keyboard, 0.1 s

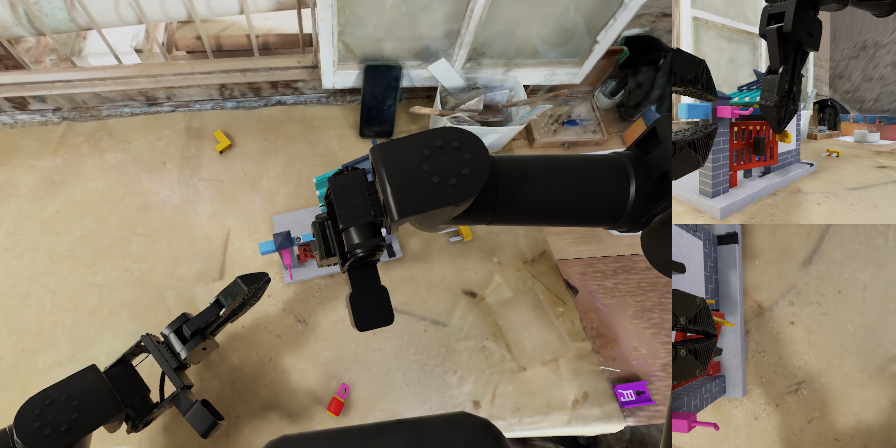R -6 619 205, -11 99 11, -97 -8 -25, 0. L -120 598 167, 72 1 69, -1 100 -1, 22. Camera 718, 0 91 40, 100 0 0

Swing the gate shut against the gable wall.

R> d1 w2
